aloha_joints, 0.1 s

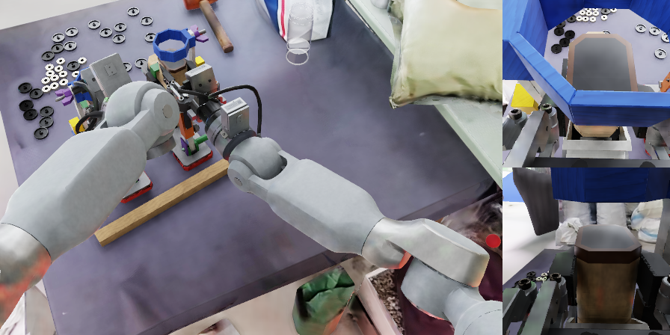R joints -14 74 -20 50 45 12 12, 855 -115 264, 98 18 2, 18 -98 -5, 42. L joints -28 -84 76 -55 -129 11 -57, 801 43 272, 75 14 -65, 17 -98 -2, 42. Camera 107 52 1030, 50 -23 -84, -42 -91 0
[-0.493, -1.471, 1.319, -0.957, -2.252, 0.194, -1.000, 0.43, -0.250, 1.286, -0.348, 0.871, 0.784, 0.216, 0.204, 0.43]

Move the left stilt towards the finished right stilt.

[-0.479, -1.477, 1.326, -0.948, -2.241, 0.179, -0.992, 0.20, -0.252, 1.283, -0.349, 0.882, 0.787, 0.200, 0.205, 0.21]
